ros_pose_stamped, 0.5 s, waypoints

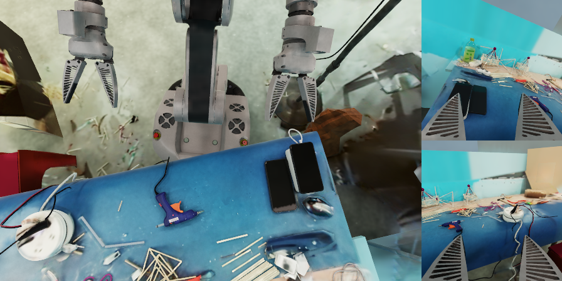R 211 -261 179, 92 -1 -38, -2 -100 -2, 119. L 214 271 189, 93 3 -37, 15 -94 30, 119. Base. Camera 412 80 765, -21 -2 -98, -8 100 0
right_pose: {position: {x: 0.2110, y: -0.2606, z: 0.1794}, orientation: {x: -0.831, y: 0.012, z: -0.556, w: 0.002}}
right_gripper: {position: 0.1193}
left_pose: {position: {x: 0.2135, y: 0.2706, z: 0.1887}, orientation: {x: 0.814, y: 0.149, z: 0.555, w: 0.082}}
left_gripper: {position: 0.1192}
base: {forward: 0.0000, left: 0.0000, turn_left: 0.000}

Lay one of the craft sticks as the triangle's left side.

right_pose: {position: {x: 0.2109, y: -0.2606, z: 0.1795}, orientation: {x: -0.831, y: 0.012, z: -0.556, w: 0.002}}
left_pose: {position: {x: 0.2134, y: 0.2707, z: 0.1887}, orientation: {x: 0.814, y: 0.149, z: 0.555, w: 0.082}}
base: {forward: 0.0252, left: -0.0022, turn_left: -0.021}
